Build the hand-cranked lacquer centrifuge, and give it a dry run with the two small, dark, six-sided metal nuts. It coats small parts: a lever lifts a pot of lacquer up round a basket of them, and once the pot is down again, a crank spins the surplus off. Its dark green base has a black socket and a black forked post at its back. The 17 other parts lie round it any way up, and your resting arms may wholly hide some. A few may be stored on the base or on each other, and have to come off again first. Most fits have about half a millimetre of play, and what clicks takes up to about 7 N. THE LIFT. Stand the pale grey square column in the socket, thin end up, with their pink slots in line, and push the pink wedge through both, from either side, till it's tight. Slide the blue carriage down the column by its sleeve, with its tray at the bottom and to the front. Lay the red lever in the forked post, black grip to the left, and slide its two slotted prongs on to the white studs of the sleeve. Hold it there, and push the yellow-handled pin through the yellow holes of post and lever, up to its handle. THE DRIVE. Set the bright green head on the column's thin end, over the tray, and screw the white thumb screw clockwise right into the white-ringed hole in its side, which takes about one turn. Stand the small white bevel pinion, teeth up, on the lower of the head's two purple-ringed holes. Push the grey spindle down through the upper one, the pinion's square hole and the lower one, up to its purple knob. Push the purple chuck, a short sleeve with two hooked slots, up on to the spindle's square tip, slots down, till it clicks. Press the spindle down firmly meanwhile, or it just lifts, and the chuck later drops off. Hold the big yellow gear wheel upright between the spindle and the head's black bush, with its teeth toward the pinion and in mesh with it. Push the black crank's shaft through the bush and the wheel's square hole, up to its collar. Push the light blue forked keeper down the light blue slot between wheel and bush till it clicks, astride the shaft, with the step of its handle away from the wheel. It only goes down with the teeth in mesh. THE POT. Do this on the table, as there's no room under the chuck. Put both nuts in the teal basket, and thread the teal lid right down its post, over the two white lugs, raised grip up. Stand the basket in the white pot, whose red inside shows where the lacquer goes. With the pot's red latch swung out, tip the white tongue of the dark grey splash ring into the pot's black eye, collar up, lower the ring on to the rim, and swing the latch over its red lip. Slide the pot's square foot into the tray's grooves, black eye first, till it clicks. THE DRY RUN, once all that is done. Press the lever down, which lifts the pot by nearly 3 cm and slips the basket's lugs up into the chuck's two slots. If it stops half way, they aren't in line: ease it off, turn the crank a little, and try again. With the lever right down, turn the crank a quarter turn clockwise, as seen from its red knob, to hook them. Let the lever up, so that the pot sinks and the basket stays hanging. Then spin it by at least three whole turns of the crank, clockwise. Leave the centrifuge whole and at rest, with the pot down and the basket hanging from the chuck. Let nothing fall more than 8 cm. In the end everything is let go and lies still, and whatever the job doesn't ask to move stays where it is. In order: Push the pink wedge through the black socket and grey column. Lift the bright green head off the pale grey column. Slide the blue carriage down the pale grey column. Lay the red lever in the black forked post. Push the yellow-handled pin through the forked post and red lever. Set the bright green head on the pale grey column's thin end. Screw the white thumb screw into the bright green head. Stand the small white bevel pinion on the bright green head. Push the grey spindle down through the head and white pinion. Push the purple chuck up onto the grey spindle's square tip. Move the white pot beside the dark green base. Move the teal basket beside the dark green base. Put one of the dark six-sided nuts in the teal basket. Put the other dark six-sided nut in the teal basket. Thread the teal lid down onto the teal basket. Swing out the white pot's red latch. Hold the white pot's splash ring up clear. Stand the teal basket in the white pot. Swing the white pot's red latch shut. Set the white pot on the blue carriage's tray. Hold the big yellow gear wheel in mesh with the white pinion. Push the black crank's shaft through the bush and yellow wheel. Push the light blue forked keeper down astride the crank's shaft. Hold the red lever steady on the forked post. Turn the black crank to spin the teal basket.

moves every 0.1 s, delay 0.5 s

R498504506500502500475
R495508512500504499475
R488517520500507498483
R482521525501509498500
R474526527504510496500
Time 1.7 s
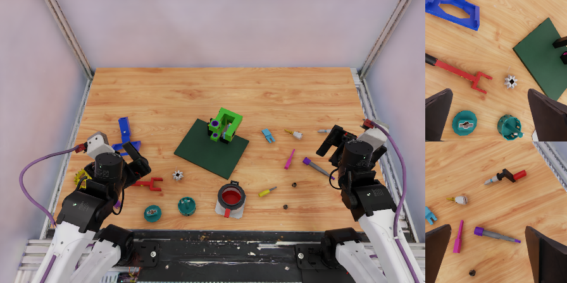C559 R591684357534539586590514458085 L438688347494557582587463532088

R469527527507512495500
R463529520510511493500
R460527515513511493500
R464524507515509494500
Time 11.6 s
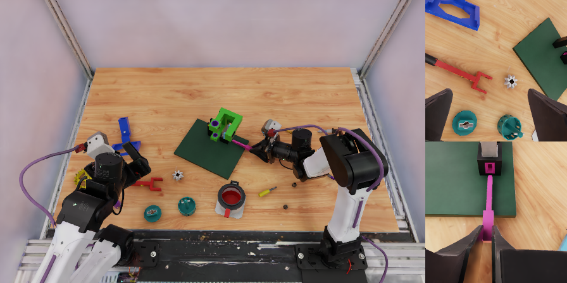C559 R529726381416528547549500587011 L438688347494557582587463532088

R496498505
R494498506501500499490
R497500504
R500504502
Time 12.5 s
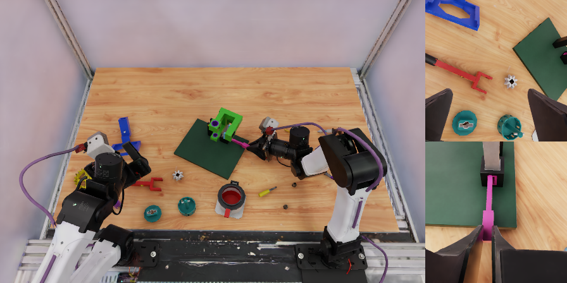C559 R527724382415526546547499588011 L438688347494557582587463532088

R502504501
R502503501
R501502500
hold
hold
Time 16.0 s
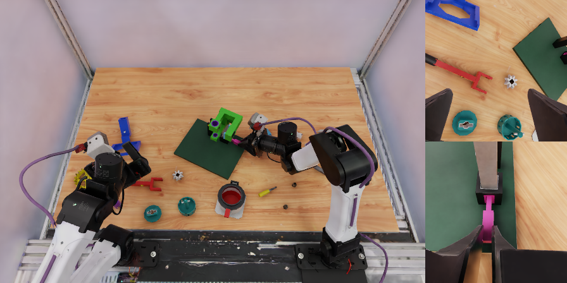C559 R518725387416529546548498588011 L438688347494557582587463532088

R491486504505499503490
R493489504504499502490
R494491503503499502490
R495494502502500501490
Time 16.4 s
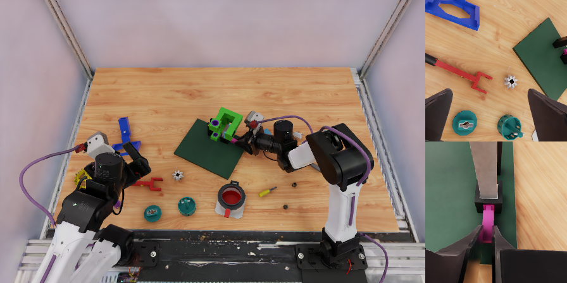C559 R516725388416528546548499588011 L438688347494557582587463532088

R497496502501500501490
R498499501500500500490
R499499501
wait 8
R500499500
R502498499
R502498499
R502498499
R502498499
R501498499
R501498499
R501498499
R501498499
R501498499
R501498499
R501498498
R500499498
R500499498
R499500500500500500516
R497500503500500500516
R497500503501500500515
R498500503
R498499504
R498500504
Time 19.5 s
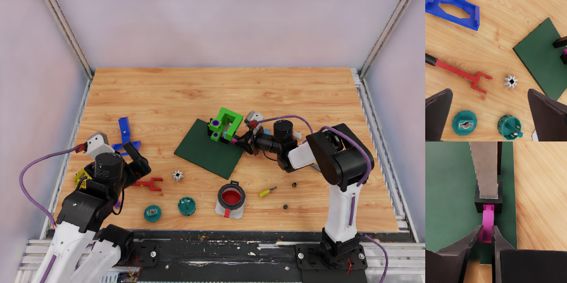C559 R517725388416529546548499588018 L438688347494557582587463532088

R498500504
R498499504
R498499504
R498500503
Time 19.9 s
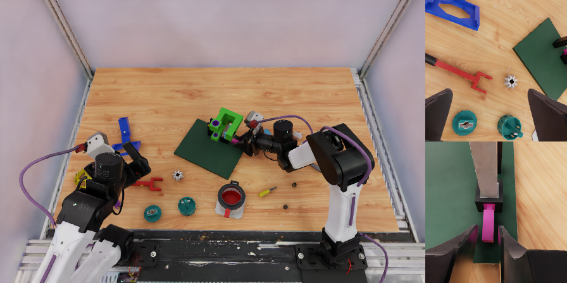C559 R517725388416529546548500588026 L438688347494557582587463532088

R498501503
R499502501
R499502501
R499504500
R500505500
R500504500
hold
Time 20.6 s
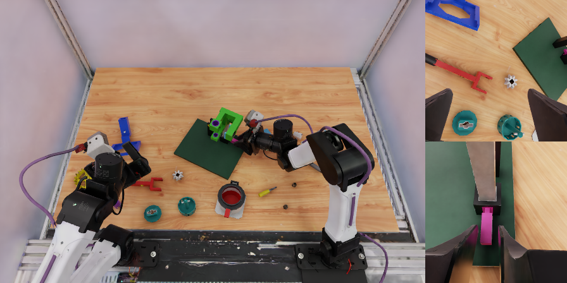C559 R516724389416528547548498588026 L438688347494557582587463532088

hold
hold
R508497495499500500540
R515494490498499499540
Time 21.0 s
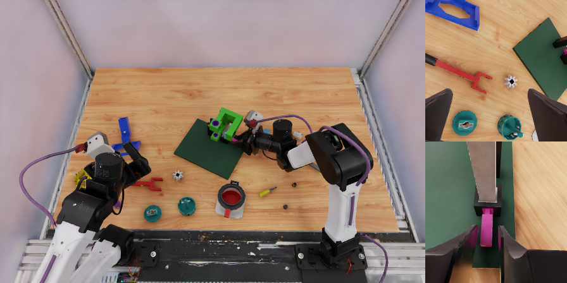C559 R516725389416528546548499588026 L438688347494557582587463532088

R526486485501501497540
R534478480504501495519
R525470472517500489514
R510468465528497483505
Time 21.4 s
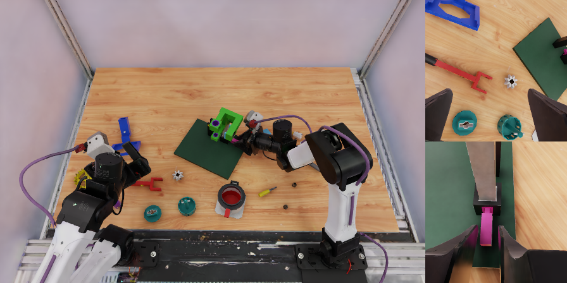C559 R516725389416528546548499588051 L438688347494557582587463532088

R500471458537496477500
R495473455543496473500
R501471462548499472500
R506467469551502472500
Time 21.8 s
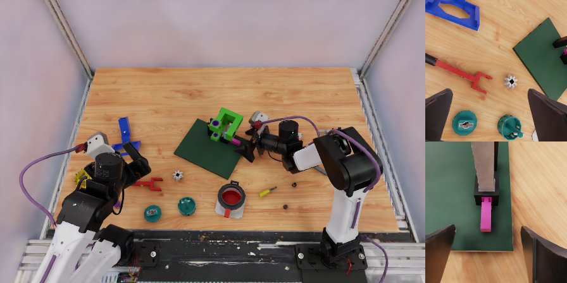C559 R523717385419528551550488586082 L438688347494557582587463532088

R506461477553505473500
R505457481554506474500
R503456484551508476500
R504458485548510477500
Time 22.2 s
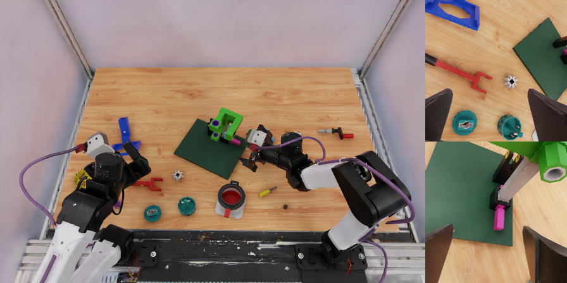C559 R519707369419524554535445576082 L438688347494557582587463532088

R503460486542510480500
R504463486538510483500
R502471497528508488500
R499479507520506492500
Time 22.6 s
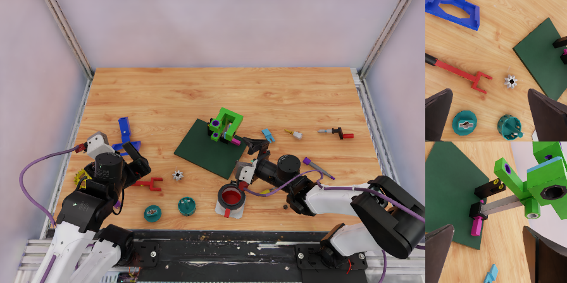C559 R515697362422514561519412544082 L438688347494557582587463532088

R500491515511505495500
R498496518506504497500
R501494514504504500500
R504493509503503501500
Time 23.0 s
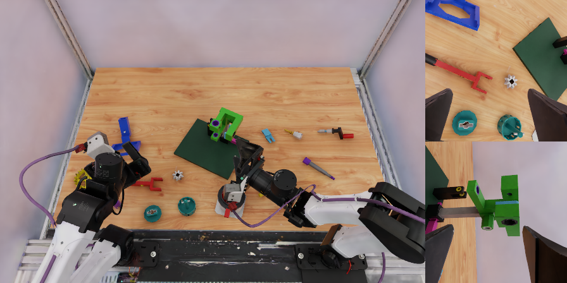C559 R511685356425501566504400507082 L438688347494557582587463532088

R504493505503502501500
R505494504502502501500
R505494504
R505495504
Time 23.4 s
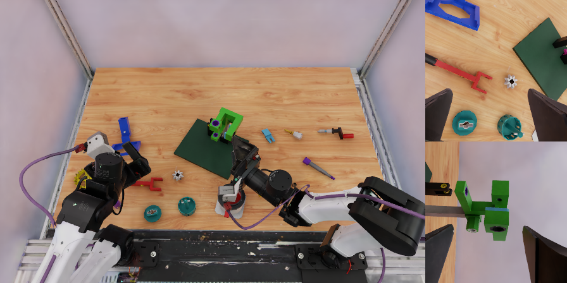C559 R510685360426501568498400499082 L438688347494557582587463532088

R504495503
R502495502
R501495501
R501496501
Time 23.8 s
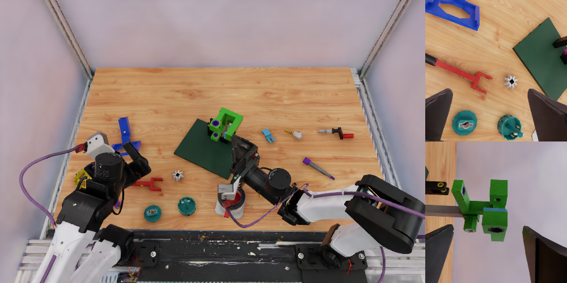C559 R510685360427500568498400498082 L438688347494557582587463532088

R501497500
R501498500
hold
hold
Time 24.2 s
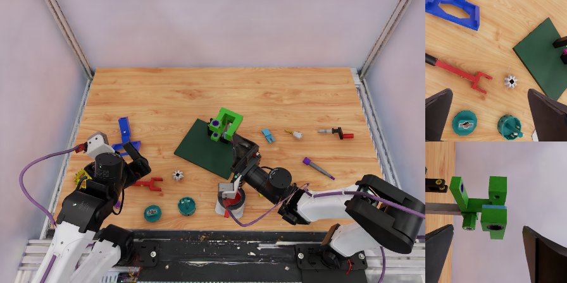C559 R510684361427500569498400497082 L438688347494557582587463532088

hold
hold
R498500505500500501483
R497499510500500501483
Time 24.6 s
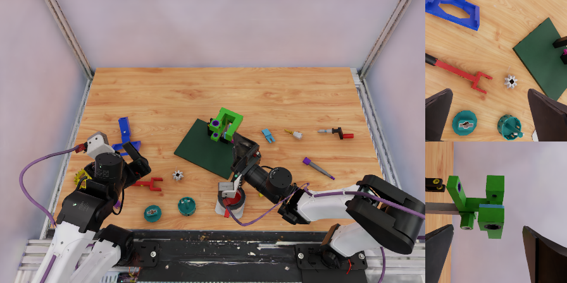C559 R511684361428499569499400497082 L438688347494557582587463532088

R495498514500500501487
R493502515
R493506509
R491508507498497499500
R490508505498496499500
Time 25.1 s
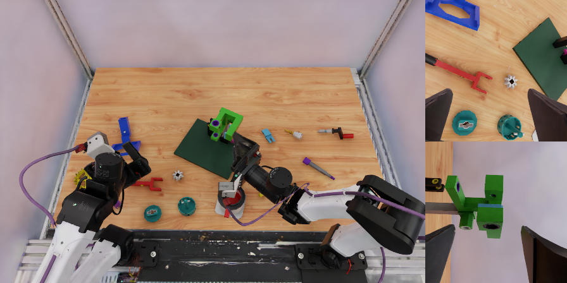C559 R511682362428497570500400496067 L438688347494557582587463532088

R490507506499496499500
R490507507499496499500
R490507506498496499500
R490507506498496499500
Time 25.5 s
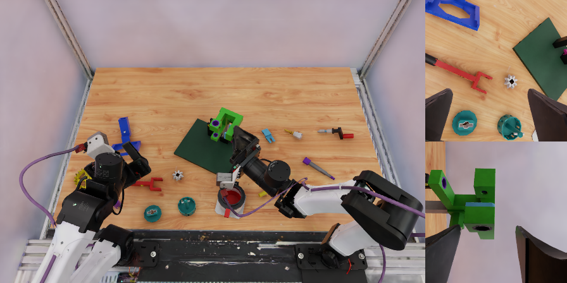C559 R511681367430496572501400495066 L438688347494557582587463532088

R491507504498497499500
R492510502498497499500
R493511500497497499500
R494510499498497499500
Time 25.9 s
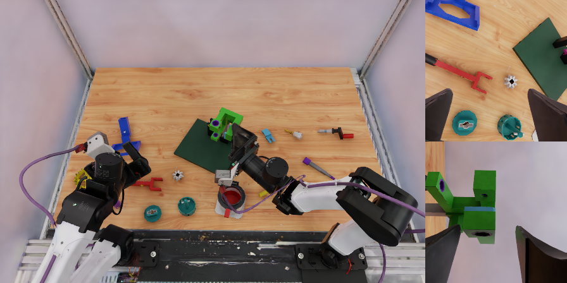C559 R510681370430496572501400495066 L438688347494557582587463532088

R495508498498497499500
R495508498498497499500
R495508499498497499500
R496506499498498499500
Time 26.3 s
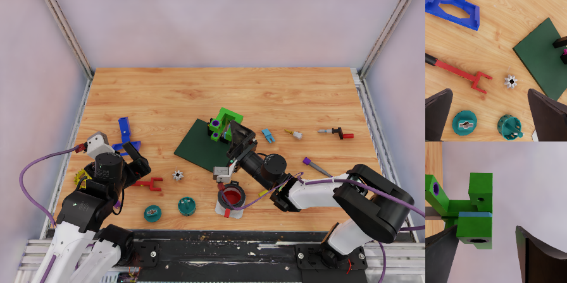C559 R509681371430496571501400495066 L438688347494557582587463532088

R498504499
hold
hold
R500501500499500500460
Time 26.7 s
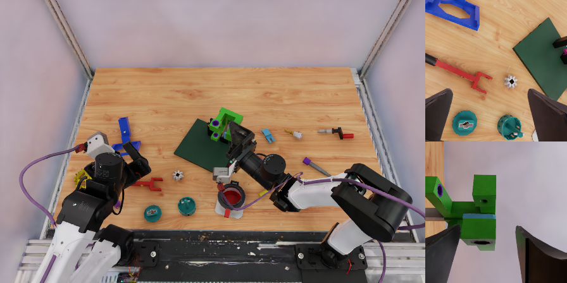C559 R508682371429497570500400496066 L438688347494557582587463532088

R500500500500500500460
R500500500500500500463
R500499500500500500486
R500499500500500500486
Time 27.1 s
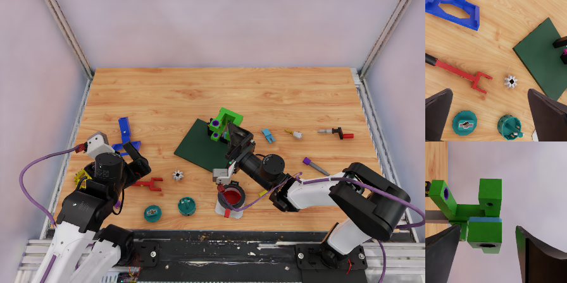C559 R507683371428497570500400496060 L438688347494557582587463532088

R500499500500500500486
hold
hold
hold
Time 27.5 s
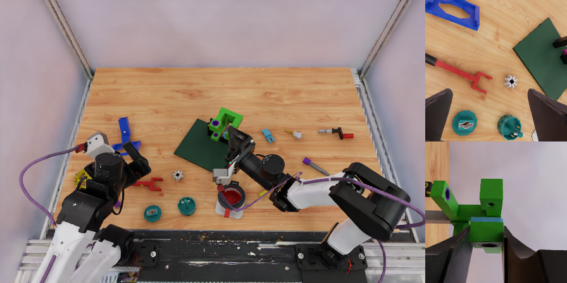C559 R507683371428498570500400497032 L438688347494557582587463532088

hold
R500491500
R500483500
R500476498
R500469497
R501463496503500502490
R502456496505500502490
R502456496507500504490
R501457496509500506490
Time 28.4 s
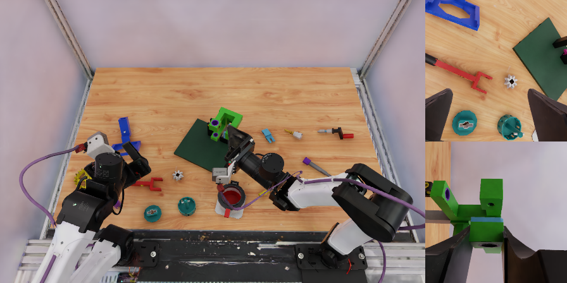C559 R507682371428501569498400500032 L438688347494557582587463532088

R500457495511499508490
R500456494511499508490
R500456494511499508490
R500457494511499508490
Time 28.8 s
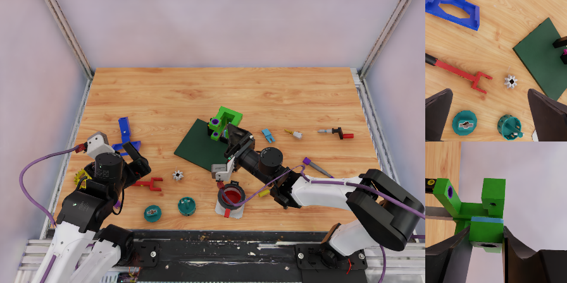C559 R508682372429510570493400507033 L438688347494557582587463532088

R499457494511499509490
R499457494512499509490
R498466498510499507490
R497475501508499506490
